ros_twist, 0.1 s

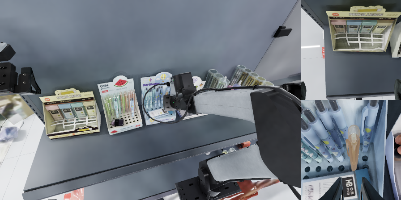R 347 -205 98, 72 6 -69, -4 -99 -13, 22. L 281 272 317, 49 0 -87, -2 -100 -1, 98. Camera -83 -4 562, 70 -18 -69, -25 -97 0

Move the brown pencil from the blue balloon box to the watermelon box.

right_twist: {linear: {x: 0.013, y: -0.004, z: -0.010}, angular: {x: 0.00, y: 0.00, z: 0.00}}
right_gripper: {position: 0.022}
left_twist: {linear: {x: 0.000, y: 0.000, z: 0.000}, angular: {x: 0.00, y: 0.00, z: 0.00}}
left_gripper: {position: 0.098}
